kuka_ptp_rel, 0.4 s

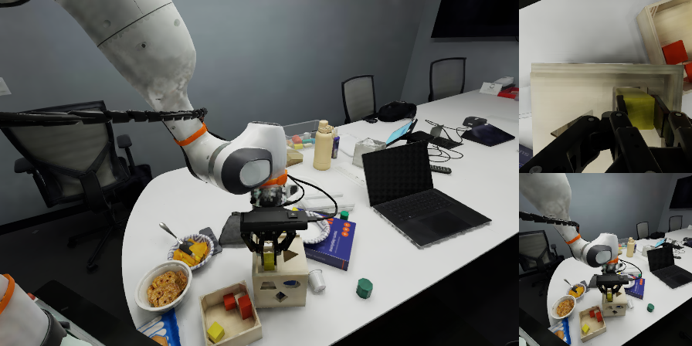R joints -10 19 -19 -139 -6 149 -51, 379 -250 152, -21 -7 -98, -42 91 2, 28. Camera 23 -415 646, 77 38 -51, 42 -91 -5

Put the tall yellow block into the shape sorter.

PTP_REL {A1 -0.11, A2 -0.13, A3 0.08, A4 -0.18, A5 -0.15, A6 0.06, A7 0.09}
GRIP(0.4)
